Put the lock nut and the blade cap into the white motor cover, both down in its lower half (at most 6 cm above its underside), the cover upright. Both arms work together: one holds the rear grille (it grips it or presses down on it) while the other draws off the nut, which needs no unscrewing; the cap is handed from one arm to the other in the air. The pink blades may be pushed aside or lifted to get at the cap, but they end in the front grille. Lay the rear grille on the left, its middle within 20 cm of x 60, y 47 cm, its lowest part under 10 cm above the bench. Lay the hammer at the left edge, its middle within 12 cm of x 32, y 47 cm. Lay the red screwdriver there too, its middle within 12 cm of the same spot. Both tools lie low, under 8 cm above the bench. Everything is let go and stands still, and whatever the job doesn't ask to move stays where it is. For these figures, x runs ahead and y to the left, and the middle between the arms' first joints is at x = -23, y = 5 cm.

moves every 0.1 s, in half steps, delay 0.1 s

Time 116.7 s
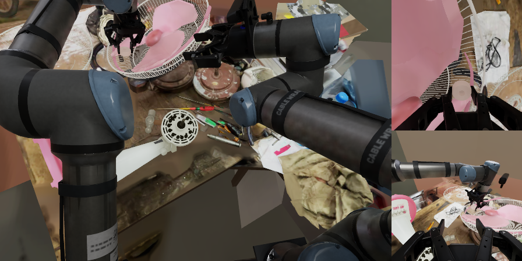C559 R502601375415542532535500594073 L445653429484599494409483463045

L607360396501544427490
L615374377501548416490
L622380366502552411490
L623382360503552407490
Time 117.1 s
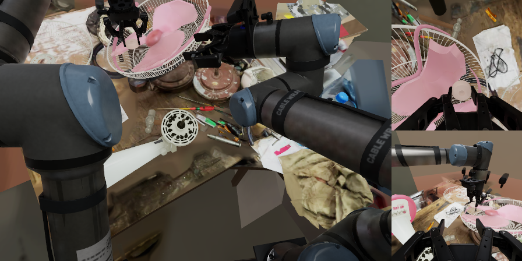C559 R502601375415542532535500594073 L458637417514599493403512480045

L623384358503554407490
L623384358503554405490
L624384356503554405490
L620386361503550407490
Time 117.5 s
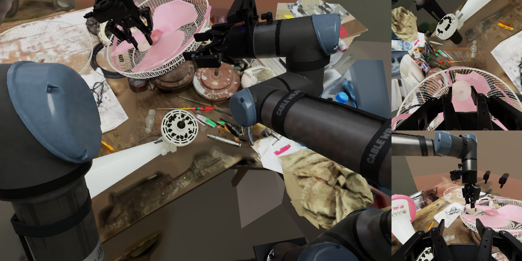C559 R502601375415542532535500594073 L473624400549586486413549502045

L616388365502548411490
L594406389501540427490
L575424411502532441490
L551448441502520462490
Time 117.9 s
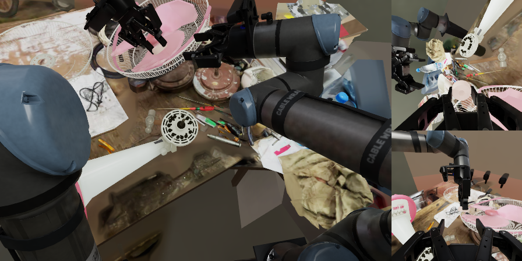C559 R502601375415542532535500594073 L486612384571565474437576517045

L532466466501512476490
L518478481501506486490
L510486490501502494490
L505492495
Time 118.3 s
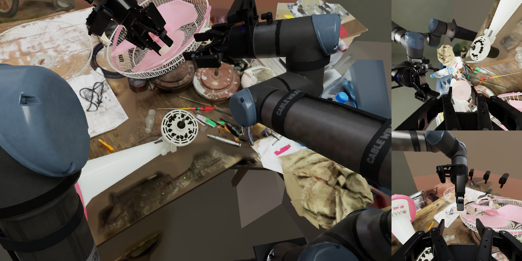C559 R502601375415542532535500594073 L489609380576558471446582520045

L503494496
L503496496
hold
hold
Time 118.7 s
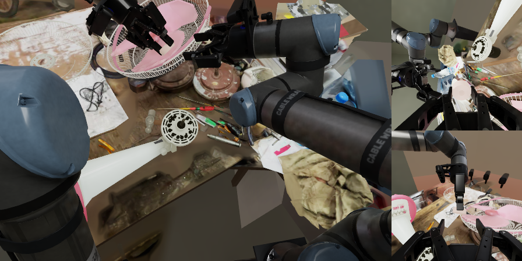C559 R502601375415542532535500594073 L489608380576558471446582520045

hold
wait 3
R487506505
R473512511
R445526521
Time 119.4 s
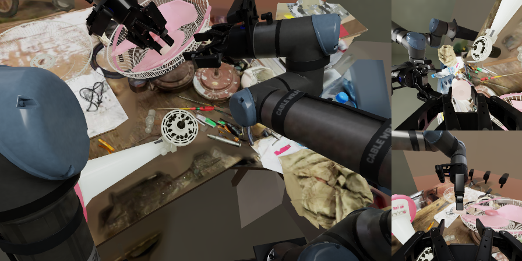C559 R501602376415542532535500594073 L490608380576558471446582520045

R420536531
R418536532
R425534529
R438528524
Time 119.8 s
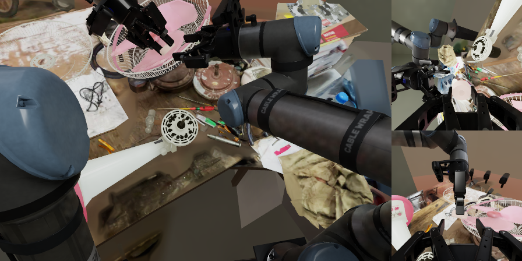C559 R493606379415542532535500594073 L489608380576558471446582520045

R447524520
R465516513500500500460
R476510509500500500460
R487504505500500500460
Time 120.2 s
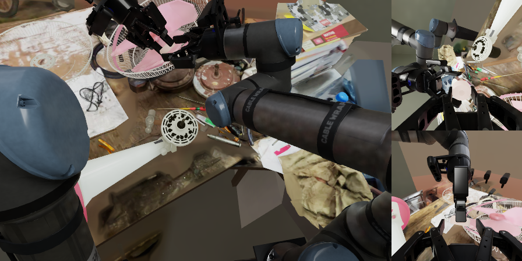C559 R487609381415542532535500594073 L489608380576558471446582520045

R493502503
R496500501500500500460
R498498502500500500460
R498498502500500500460
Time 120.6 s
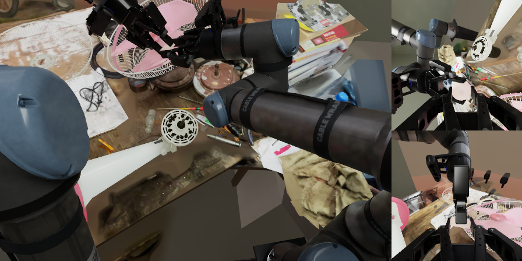C559 R486609381415542532535500594046 L489608380576558471446582520045

R498498500500500500460 L500498500500500500519
L500498500500500500519
L500498500500500500519
L500500500500500500519
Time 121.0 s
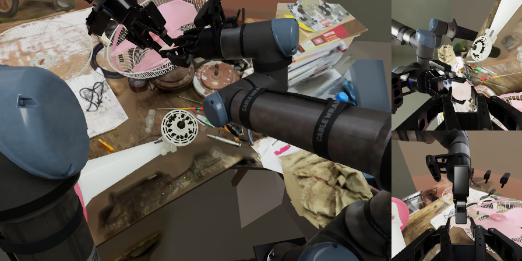C559 R486609381415542532535500594046 L489608380576558471446582520045

R515492495 L487488505500500498519
R531484490 L473478511500500498507
R568472479 L451470512505510503500
R602462470 L430466514511518506500
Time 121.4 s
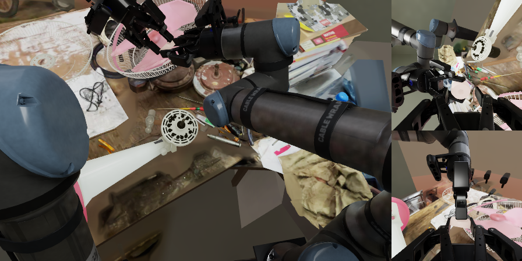C559 R488608381415542532535500594046 L487606381576558471446582521064

R641478482493506472490 L438484502527540518494
R669496494487512446490 L451504488543558527494
R690520511480518420490 L470528476554574534489
R704536522477522403490 L487546465561586539489
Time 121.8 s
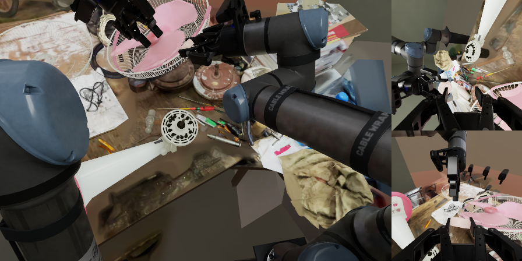C559 R504606380423554533538498592046 L481605380566567466445574540062

R715546526475522395490 L494556460567592542488
R721550529472522390490 L499560457569594543491
R723554530472522388490 L501564457569594543489
R720554531470524388490 L502566460569594543492
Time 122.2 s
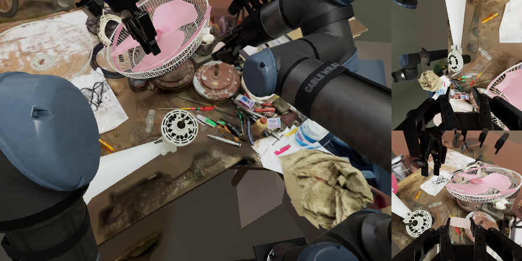C559 R529612384457585531545490589046 L480613375539586467457549576052

R710562533474522399490 L503568464569594543489
R697572535478518410490 L503570466569594543491
R672592538485512436490 L503584468563586540491
R655612542490508459490 L505600466556576536493
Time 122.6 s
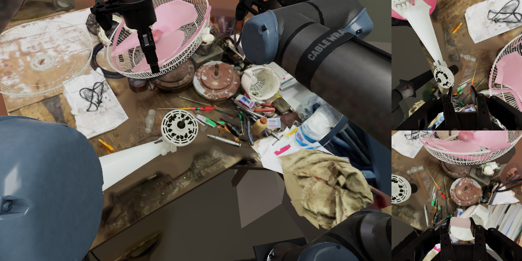C559 R554621388498597524547480586046 L480621371513598484486518597043

R619606537494504478490 L504636470539554527495
R592596529496502489490 L503666474525534517500
R560568518 L502688480514518509500
R537542510 L501698486507510504500
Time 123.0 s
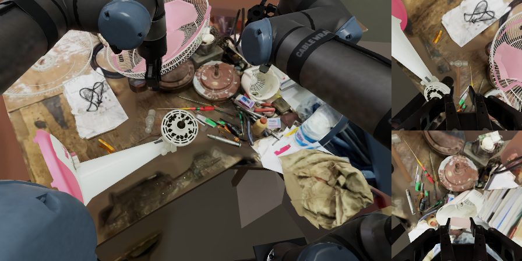C559 R567632393507597522546477586046 L481638368501600498507502600038

R522524504 L500674490504504503500
R512512502 L500644492
R506508499 L499596494
R504504499 L501560496
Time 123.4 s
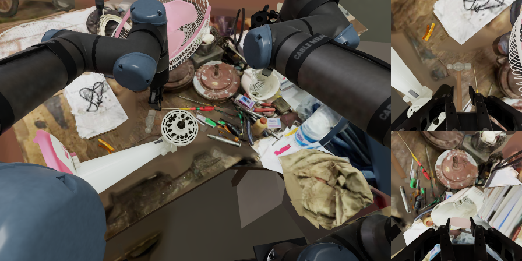C559 R569635394508597521546477586046 L481658367500600500509500600038

R504504499 L500532498
L500516498
L500508498
L500504498
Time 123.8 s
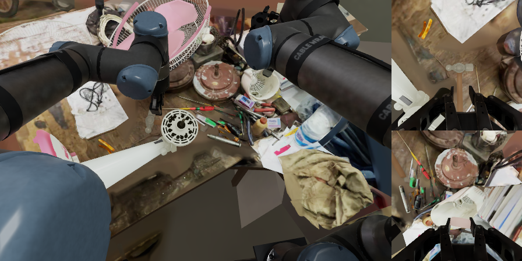C559 R570636393508597521546478586046 L481662367500600500509500600038

hold
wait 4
R499516504 L500516500498500500500
R500534508 L502532500496500499500
R505578517 L504570501492500500500
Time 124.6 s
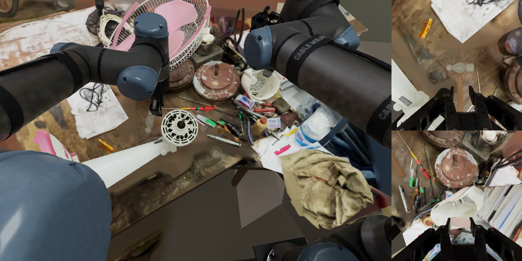C559 R570636394508597521546478586046 L481663367500600499509501600038

R509616526 L508602502488500500500
R510634529 L508608502488500500500
R512640531 L508604500490500500500
R511624527 L505586497492500500500
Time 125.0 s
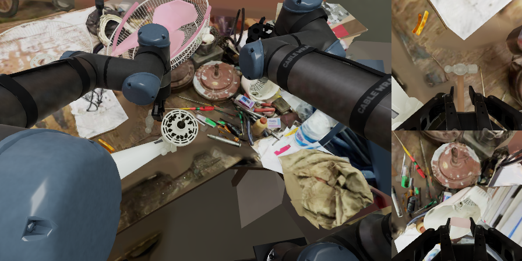C559 R571650397508597521546477586046 L482674367499600495509505599038

R510604522 L503572496
R507584516 L503550496
R505570513 L500532498
R504550509500500500514 L500518500
